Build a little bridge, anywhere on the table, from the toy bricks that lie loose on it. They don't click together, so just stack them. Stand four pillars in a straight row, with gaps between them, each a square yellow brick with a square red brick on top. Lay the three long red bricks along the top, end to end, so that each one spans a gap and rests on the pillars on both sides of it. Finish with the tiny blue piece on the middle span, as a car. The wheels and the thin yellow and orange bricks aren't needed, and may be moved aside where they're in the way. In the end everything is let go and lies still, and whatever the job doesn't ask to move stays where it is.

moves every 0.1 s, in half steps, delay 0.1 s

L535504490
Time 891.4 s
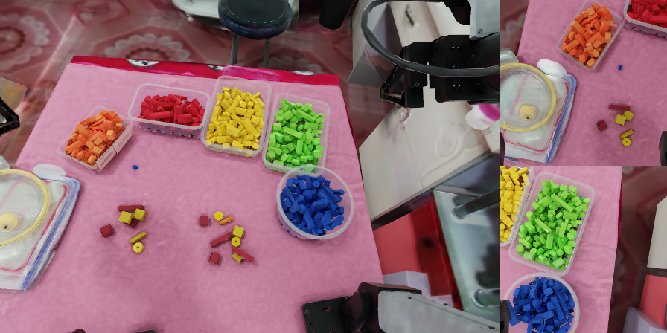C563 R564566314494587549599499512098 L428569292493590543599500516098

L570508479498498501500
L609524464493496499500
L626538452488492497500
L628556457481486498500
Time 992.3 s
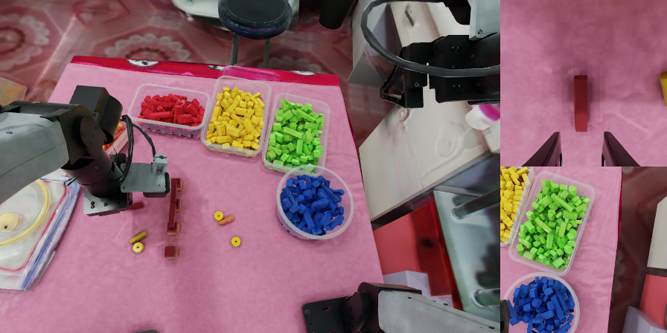C563 R564566314494587549599499512098 L449632292497600499523500403027

L507498501
L507498501
L507498501
L507498501
L507498501
L507498501
L504498500
hold
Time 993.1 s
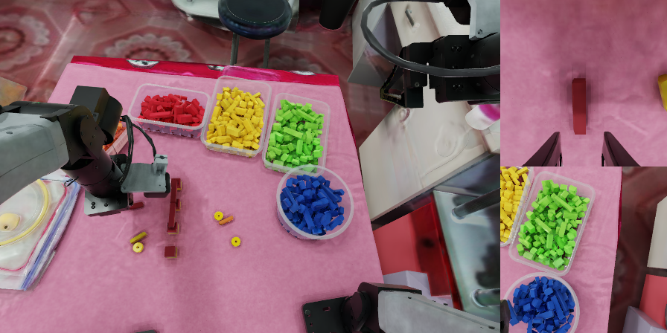C563 R564566314494587549599499512098 L450632292498600499523500403027

hold
hold
L499510503
L497522504
L498526501
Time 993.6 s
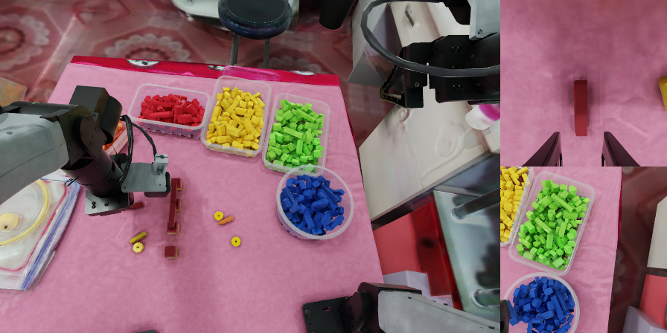C563 R564566314494587549599499512098 L450633293499600500523501403027

L500528496
L500522496
L501516497
L501510497
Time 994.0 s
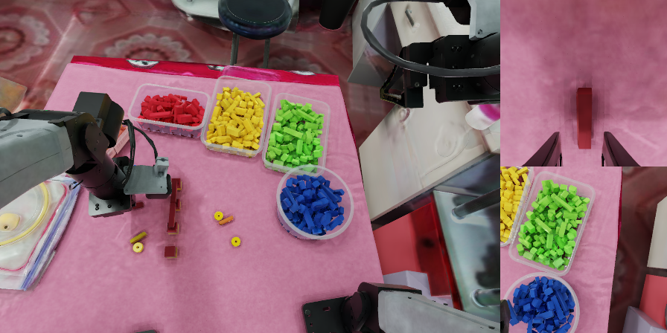C563 R564566314494587549599499512098 L450636293499600500523501403027

L499508498
L499506498
L501506497
L501506497
L501506497
L501506497
L501506497
L501504497
hold
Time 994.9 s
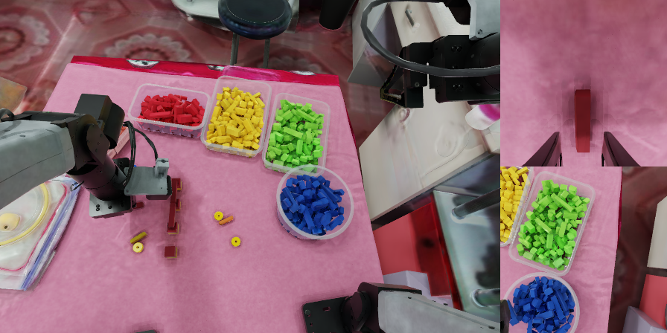C563 R564566314494587549599499512098 L450637293499600500523500403027

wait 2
L500508500
L500516500
L500522500
L499522498
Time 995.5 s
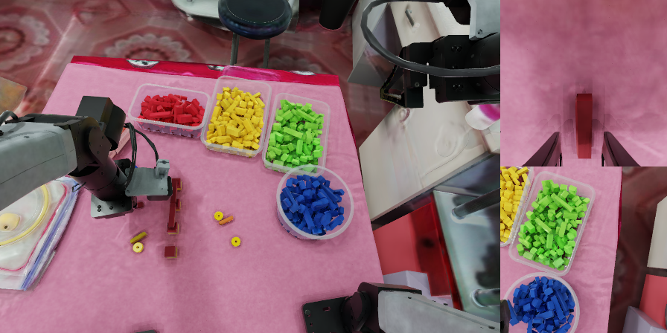C563 R564566314494587549599499512098 L450639293499600500523500403027

L499514498
L499510498
hold
hold
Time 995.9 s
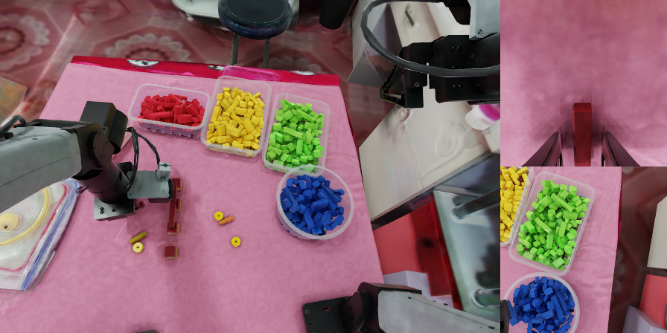C563 R564566314494587549599499512098 L450641293499600500523500403027

hold
hold
hold
L501496502500500500480
L500490504503500501480
